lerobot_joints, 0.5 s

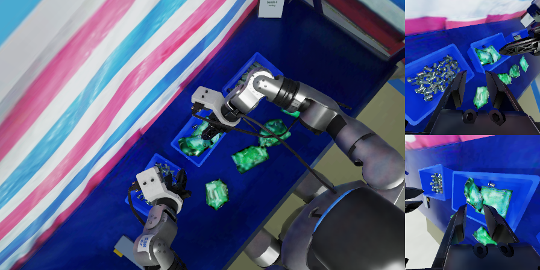R joints -64 -22 22 34 100 73 -32, 314 -3 73, 13 57 -81, 21 -81 -54, 29. L joints -41 58 -9 -2 -97 77 16, 294 127 107, 37 -55 -75, -37 -82 43, 33. Camera 236 95 890, 10 -10 -99, -72 -70 0
{"right_j1.pos": -63.5, "right_j2.pos": -21.9, "right_j3.pos": 21.6, "right_j4.pos": 34.5, "right_j5.pos": 100.4, "right_j6.pos": 72.5, "right_j7.pos": -31.6, "right_grip.pos": 36, "left_j1.pos": -41.1, "left_j2.pos": 58.2, "left_j3.pos": -8.7, "left_j4.pos": -1.9, "left_j5.pos": -97.3, "left_j6.pos": 77.0, "left_j7.pos": 16.4, "left_grip.pos": 40}

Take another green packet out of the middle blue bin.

{"right_j1.pos": -62.8, "right_j2.pos": -16.6, "right_j3.pos": 29.0, "right_j4.pos": 41.7, "right_j5.pos": 87.4, "right_j6.pos": 64.2, "right_j7.pos": -17.3, "right_grip.pos": 35, "left_j1.pos": -41.1, "left_j2.pos": 58.2, "left_j3.pos": -8.7, "left_j4.pos": -1.9, "left_j5.pos": -97.3, "left_j6.pos": 77.0, "left_j7.pos": 16.4, "left_grip.pos": 38}
